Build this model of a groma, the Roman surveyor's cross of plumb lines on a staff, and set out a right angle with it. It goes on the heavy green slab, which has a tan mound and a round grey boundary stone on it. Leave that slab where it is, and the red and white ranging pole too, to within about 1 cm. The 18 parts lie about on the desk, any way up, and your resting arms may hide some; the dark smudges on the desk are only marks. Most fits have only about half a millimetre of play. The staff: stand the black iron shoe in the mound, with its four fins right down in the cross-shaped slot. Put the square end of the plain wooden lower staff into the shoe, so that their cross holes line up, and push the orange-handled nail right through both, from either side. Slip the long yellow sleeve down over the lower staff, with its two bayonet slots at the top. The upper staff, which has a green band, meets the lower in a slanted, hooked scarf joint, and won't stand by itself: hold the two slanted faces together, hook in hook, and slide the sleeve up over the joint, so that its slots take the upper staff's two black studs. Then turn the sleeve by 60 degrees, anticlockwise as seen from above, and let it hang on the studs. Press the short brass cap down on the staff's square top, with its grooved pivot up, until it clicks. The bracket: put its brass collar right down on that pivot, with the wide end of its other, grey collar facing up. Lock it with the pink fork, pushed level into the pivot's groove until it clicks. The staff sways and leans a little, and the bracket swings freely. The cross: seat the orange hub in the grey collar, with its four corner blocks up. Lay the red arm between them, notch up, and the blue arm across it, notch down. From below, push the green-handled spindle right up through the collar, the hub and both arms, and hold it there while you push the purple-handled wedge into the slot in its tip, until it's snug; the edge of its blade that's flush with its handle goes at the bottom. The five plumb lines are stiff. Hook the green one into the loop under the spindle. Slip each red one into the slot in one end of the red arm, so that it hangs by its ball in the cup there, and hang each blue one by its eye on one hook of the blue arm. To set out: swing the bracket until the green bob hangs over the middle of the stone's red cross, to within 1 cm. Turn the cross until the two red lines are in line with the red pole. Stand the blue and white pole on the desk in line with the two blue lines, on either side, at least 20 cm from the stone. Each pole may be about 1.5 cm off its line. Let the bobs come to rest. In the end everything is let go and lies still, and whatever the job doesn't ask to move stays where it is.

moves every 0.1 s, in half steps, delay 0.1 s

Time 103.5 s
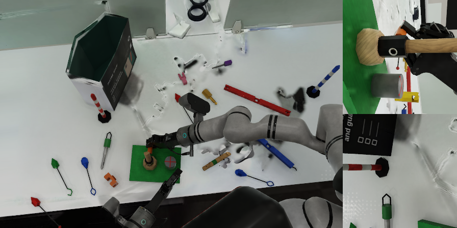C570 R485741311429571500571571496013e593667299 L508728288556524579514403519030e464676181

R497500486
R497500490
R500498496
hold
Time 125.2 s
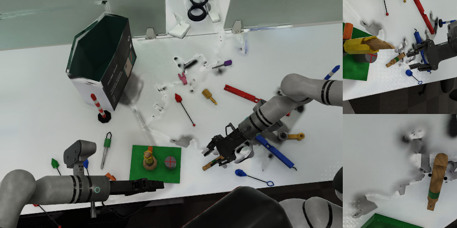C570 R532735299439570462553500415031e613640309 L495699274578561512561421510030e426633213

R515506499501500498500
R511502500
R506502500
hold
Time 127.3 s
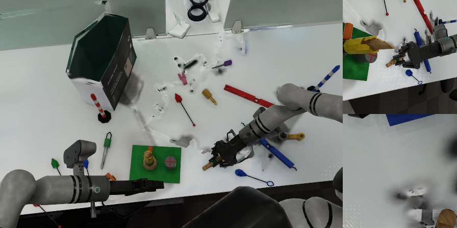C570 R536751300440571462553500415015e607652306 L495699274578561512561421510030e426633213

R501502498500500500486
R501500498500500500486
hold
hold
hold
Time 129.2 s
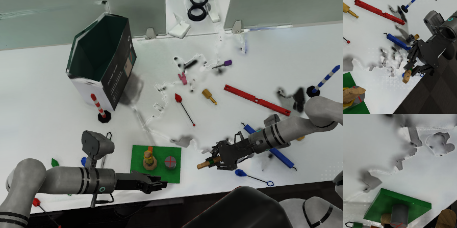C570 R529725295422558479534513407015e627641293 L497704278578561509556436447026e431640219

R474456473504526523490 L507510509527522502500
R472454477502528524490 L509510510526522504500
R473454481503526525490 L507510509526522504500
R483472487501518515490 L504504506515514501500
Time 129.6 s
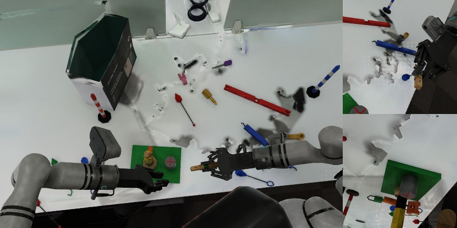C570 R524716290411545497514521403015e634646273 L499706280579561508546451426026e433642222

R485474490499514513490 L503504503512512502500
R484472492503514514490 L503504508516514502500
R485472490501516513490 L504504506515512501500
R487478495500512511490 L503504503510510502500
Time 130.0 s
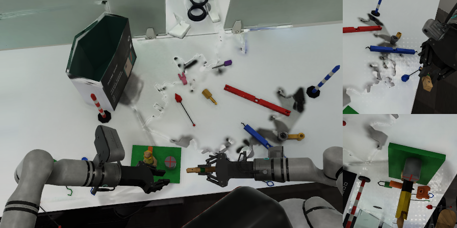C570 R521711287407536507502523403015e634649259 L499707281579561507539461417026e435643224

R492488499500506506490 L504506506516516502500
R497494503 L507508511526522504500
L509508510527522502500
L507508509527522502500
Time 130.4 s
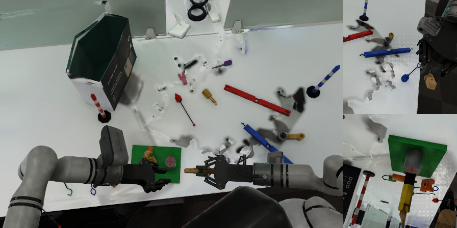C570 R520709286406533510497523403015e633650254 L500709282578562506527475407026e437644226

L504506506514514503500
L504504506514514503500
L505506508525520503500
L504506506516514502500
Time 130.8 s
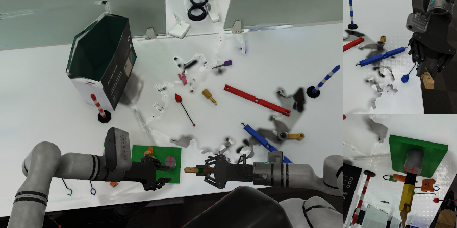C570 R520708286406533511497523403015e633650254 L501710284578563505514490401026e439645229

L503502503
hold
hold
hold
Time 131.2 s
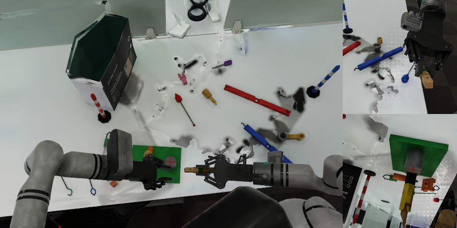C570 R520708286406533511497523403015e633650254 L501711284578563505510495401026e439645229

L530474505497498501500
L560448510495496502500
L554466510
L530498505
L521510501
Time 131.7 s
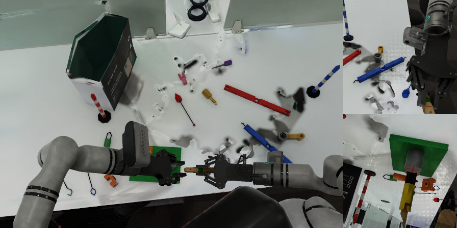C570 R520708287406532511497523403015e633650254 L511704286577564505512493401026e439643231

L522504500
L517504500
L513504501
L513506501
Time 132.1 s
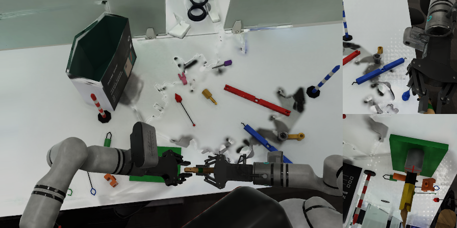C570 R520708287406532511497523403015e633650254 L515705286577564505512493401026e440644231

L513510501
L511510498
L504506500498500499474
L500502500498500499474
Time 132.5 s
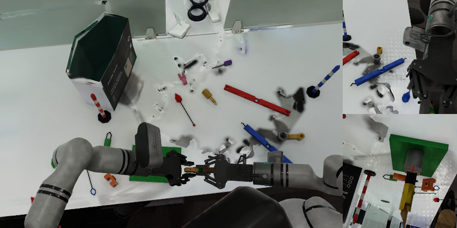C570 R520708287406532511497523403015e633650254 L517707286577564505512493401020e441645232

L500500500500500500486
L500500500500500500491
L500500500500500500491
L500500500500500500491
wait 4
R501500498500500500517
R501500498500500500517
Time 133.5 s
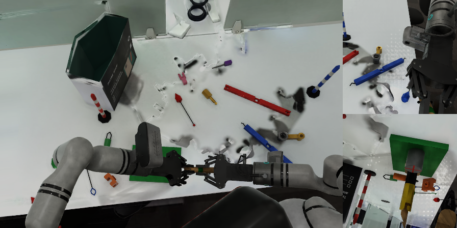C570 R520708287406532511497523403015e633650254 L517707286577564504512492401010e442645232

R500500500500500500513
hold
hold
hold
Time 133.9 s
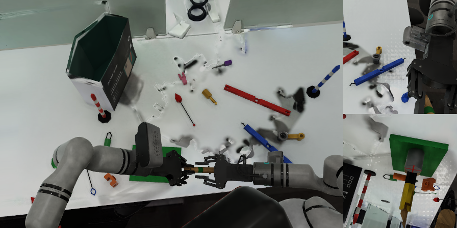C570 R520708286406532511497523403030e633650254 L517707286577564504512492401010e442645232

R518494498
R538488495
R549488495
R547488494
R529494496 L494504511512508509490
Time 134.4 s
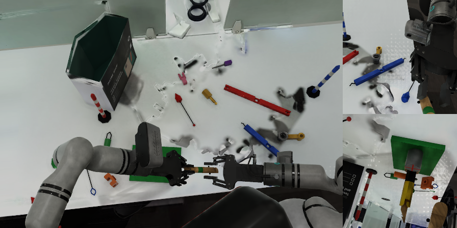C570 R527705286406532511497524403030e635646251 L517707286577564504512492401010e442645232

R511502498 L490508520524516516490
L487510523527520519490
L484510524527520519490
L484508524527520519490
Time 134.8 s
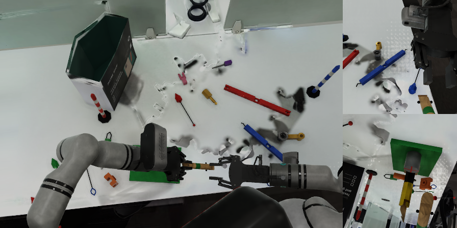C570 R529705285406532510497523403030e635643249 L515709290571570507501509400010e442643234

L485506522527522519490
L483504521524522520490
L483504523524522520490
L481502523524524520490
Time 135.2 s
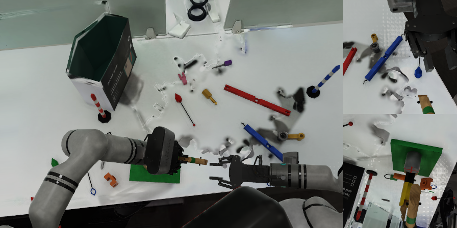C570 R529705285406532511497523403030e636643249 L512710295562578510482527405010e443639237

L480502520522524521490
L481498521522524521490
L481496521522526521490
L480496520520526520490
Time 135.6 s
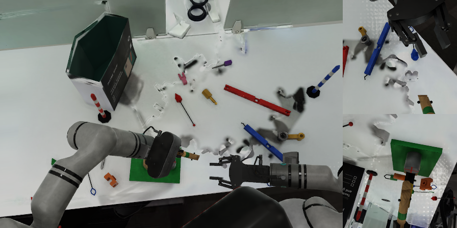C570 R529705285406532511497523403030e636643249 L508710299552584513461537416010e444635240

L478496517520526520490
L477494515519526522490
L477492517517526522490
L477488517517526522490
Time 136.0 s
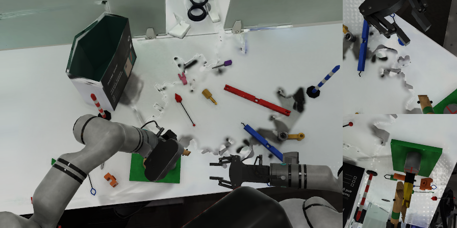C570 R529705285406532511497523403030e636643249 L504709302542589517440541432010e445631242

L475488514515526523490
L475488514514528525490
L475486514514528525490
L474484512512530524490e508484507
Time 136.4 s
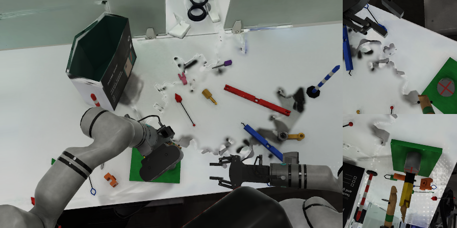C570 R529705285406532511497523403030e636643249 L500707305530593520421536450010e447626245

L475482510510528523490e508486507
L477482509510528523490
L477480509510530523490
L471480508508528524490
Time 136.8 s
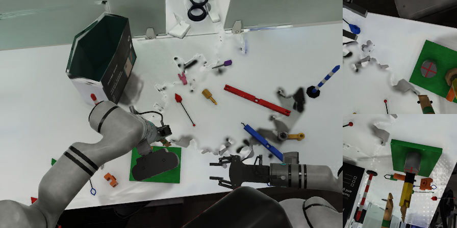C570 R529705285406532511497523403030e636643249 L495703307519596522407525472010e449622247

L472478506508528524490
L474478505507528522490
L475480503506524519490
L480484503504516517490
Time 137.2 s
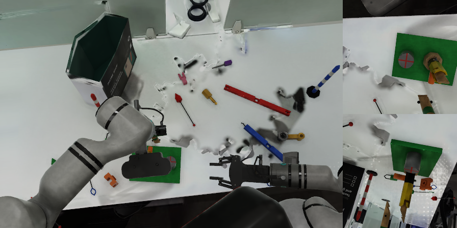C570 R529705285406532511497523403030e636643249 L490700308509597524401512491010e450617248

L487490495502510511490
L491494490502508507490
L490494488500506504490
L490494488500504504490
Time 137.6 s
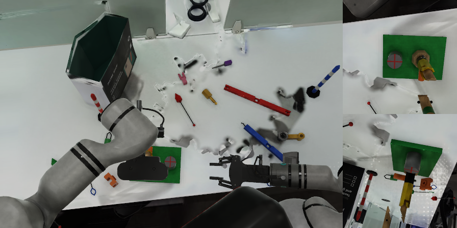C570 R529705285406532511497523403030e636643249 L488697307503597525400503501010e450614248

L490496488500504506490
L493498491500504504490
L495498496
L496500500
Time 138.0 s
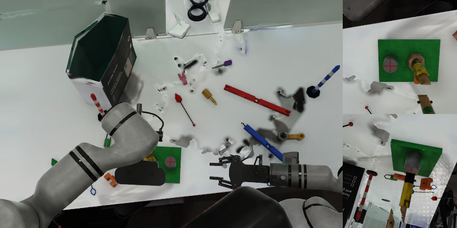C570 R529705285406532511497523403030e636643249 L487696305501597525400500504010e449613247

L496500500
hold
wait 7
R495510513484504503510
R490520526468510505510
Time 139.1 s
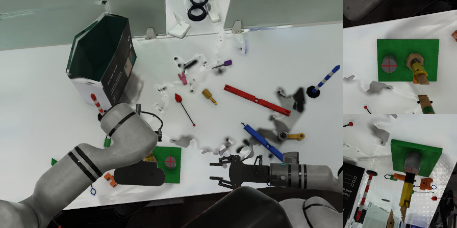C570 R529706286406532511496521402032e635644250 L486696305501597526400500504010e449613247

R487522529466512506506
R485522528466512506500
R484520526465510508500
R484520524467510509500
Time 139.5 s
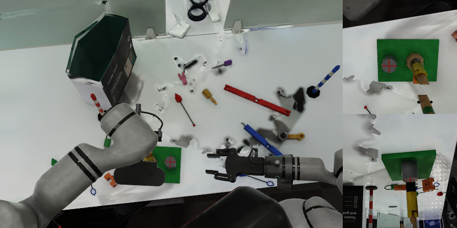C570 R528711292406531511487494401039e634648257 L486696305501597526400500504010e449613247

R482516519466510511500
R482514514464510510500
R482512513464510510500
R483512511464510510500e482526508
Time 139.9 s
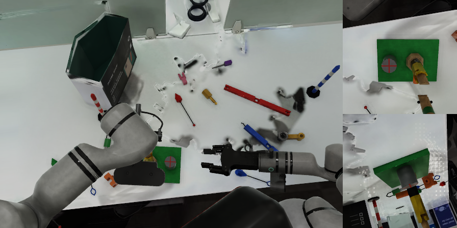C570 R526714296405529511481471406039e632652263 L486696305501597526400500504010e449613247

R482512508464510510500e481526504
R483512506466510511500
R483510504466510511500
R481510504464510510500
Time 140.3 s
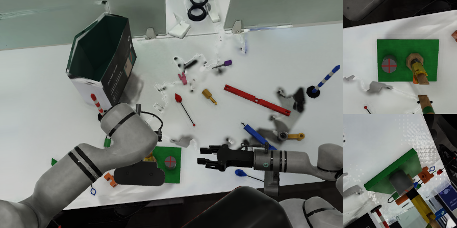C570 R523718298404525512476445420039e628657265 L486696305501597526400500504010e449613247

R481510504464510510500
R482510502465510508500
R483508500465510508500
R482510502465510508500
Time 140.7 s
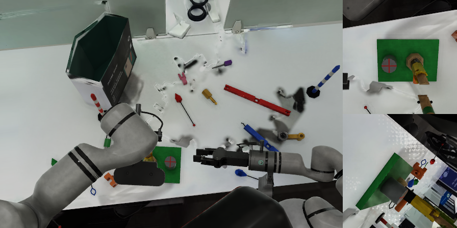C570 R520720299403522513474423442039e625660267 L486696305501597526400500504010e449613247

R483510500462508509500
R481508499462508509500
R481508499465508508500e485514499
R481508499465510508500e484514496
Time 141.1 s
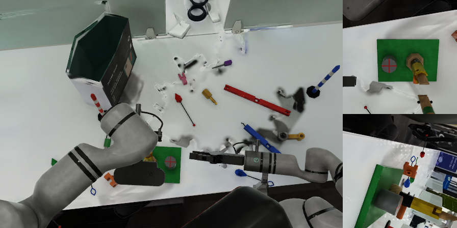C570 R518723300403521514476408468039e622663269 L486696305501597526400500504010e449613247

R481506499466510506500
R481508499464508505500
R481508499464508505500
R481508499464510505500
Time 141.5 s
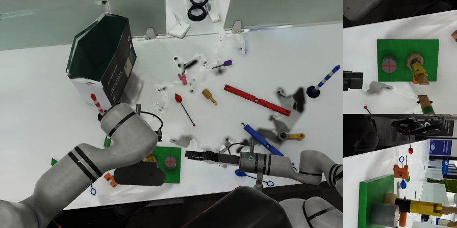C570 R515724300403521516479402496039e620665270 L486696305501597526400500504010e449613247

R482508497464510505500
R479508499464510505500
R479508499463510503500
R479506499463510503500
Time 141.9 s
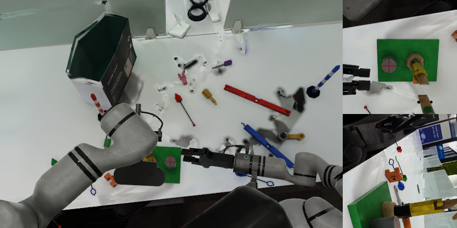C570 R511727301404522518483405525039e618666271 L486696305501597526400500504010e449613247

R480504497464510504500e493506495
R482506497465510502500e494506493
R479504499465512502500
R479504499465512502500
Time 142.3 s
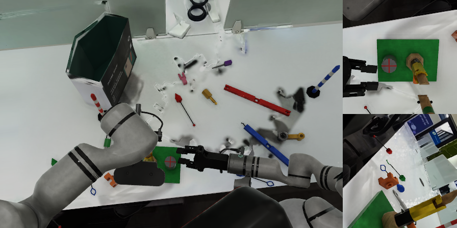C570 R508728300405525519487413548039e618666271 L486696305501597526400500504010e449613247

R476504495463512501500
R475502497463512501500
R476500495465514502500
R476500495466514500500
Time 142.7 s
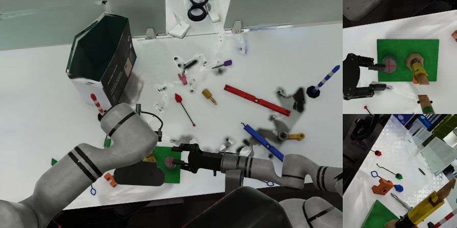C570 R504729301407531522495432573039e617667271 L486696305501597526400500504010e449613247

R475500493463514501500
R477498493463516501500
R474496490466516500500
R475494493466518500500
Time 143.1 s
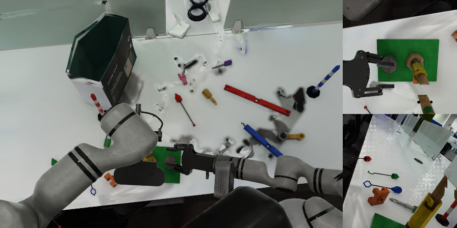C570 R500729300410537523504453588039e616668270 L486696305501597526400500504010e449613247

R475494493466520500500
R473494492466520500500
R476494491468518501500
R478492491474514501500
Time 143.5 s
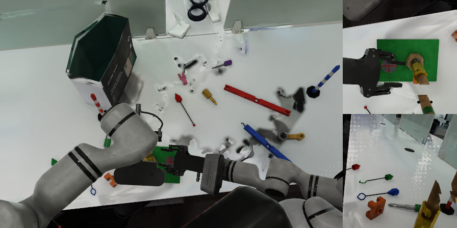C570 R495728299414543526517476596039e613671263 L486696305501597526400500504010e449613247

R481492493478512500500
R487494495487508501500
R489496496489508502500
R487496495483510500500
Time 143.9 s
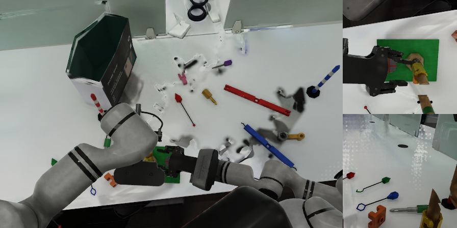C570 R493727298416547527525489596039e609673258 L486696305501597526400500504010e449613247

R483492494480512501500
R484492496485510501500e482508491
R491496496491504501500e494504504
R493496495
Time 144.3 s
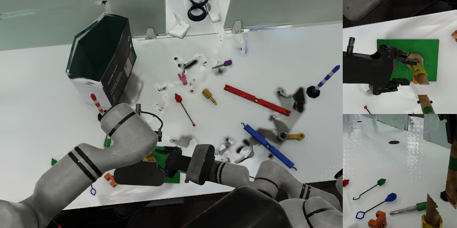C570 R491727298418550528532500595039e606675254 L486696305501597526400500504010e449613247

R497498497
hold
hold
R489506502
R481512506
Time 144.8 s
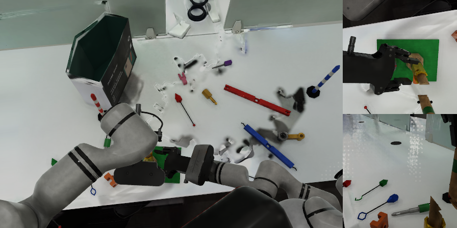C570 R490727298418550527531500595039e605675254 L486696305501597526400500504010e449613247

R478510507
R481504506
R484504503
R484504503
